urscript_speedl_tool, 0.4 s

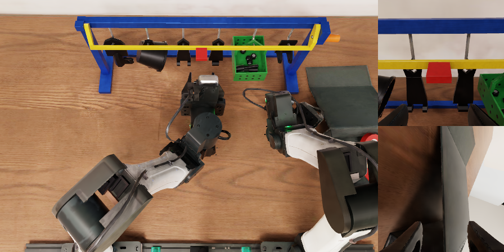R 356 824 323, 74 50 45, 33 -86 39, 40. L 34 686 368, 0 6 100, 100 0 0, 50. Camera 898, 0 94 34, 100 0 0

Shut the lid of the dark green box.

speedl(in_tool([0.006, 0.003, 0.066, 0.00, 0.00, 0.00]), a=5) # right
rq_move(150) # right
speedl(in_tool([0.000, 0.000, 0.000, 0.00, 0.00, 0.00]), a=5) # left
rq_move(121) # left
